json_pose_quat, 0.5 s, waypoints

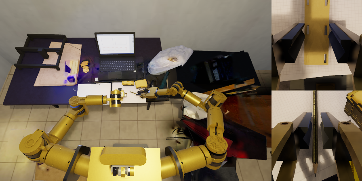R 525 -70 21, 25 65 -72, 93 -36 0, 13. L 507 83 22, 35 -1 -94, -3 -100 0, 34. Camera -24 -31 1272, 42 -1 -91, 1 -100 2
{"right": {"position": [0.525, -0.070, 0.021], "rotation": [0.213, -0.765, -0.523, -0.311], "gripper": 0.013}, "left": {"position": [0.507, 0.083, 0.022], "rotation": [0.003, 0.984, -0.015, 0.177], "gripper": 0.034}}

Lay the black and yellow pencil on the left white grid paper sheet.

{"right": {"rotation": [0.213, -0.765, -0.522, -0.311], "gripper": 0.000}, "left": {"position": [0.506, 0.083, 0.019], "rotation": [0.001, 0.984, -0.015, 0.176], "gripper": 0.052}}
